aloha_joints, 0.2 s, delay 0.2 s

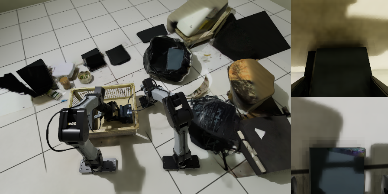R joints 22 112 71 -28 0 -2, 398 -68 31, 34 14 -93, 41 -91 2, 89. L joints -3 96 56 -45 31 -98, 289 130 59, 5 -52 -85, 100 8 1, 67. Camera -181 -49 972, 55 0 -84, -3 -100 -2
[-0.048, 1.672, 0.976, -0.785, 0.543, -1.715, 0.68, 0.387, 1.949, 1.235, -0.486, -0.002, -0.040, 0.90]

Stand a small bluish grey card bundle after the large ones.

[-0.051, 1.684, 0.968, -0.778, 0.532, -1.719, 0.49, 0.388, 1.956, 1.212, -0.488, 0.000, -0.021, 0.90]
